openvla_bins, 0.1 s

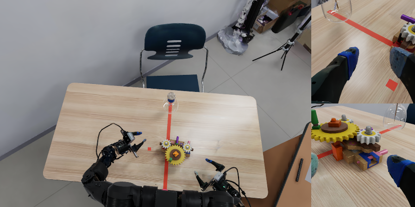R 230 317 1134, -69 -65 31, 72 -62 31, 80. L -66 174 1174, 82 -35 45, 53 76 -37, 37. Camera 1249, 1 -44 -90

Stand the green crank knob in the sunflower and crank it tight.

128 128 128 128 128 128 218 129 128 128 128 128 128 102
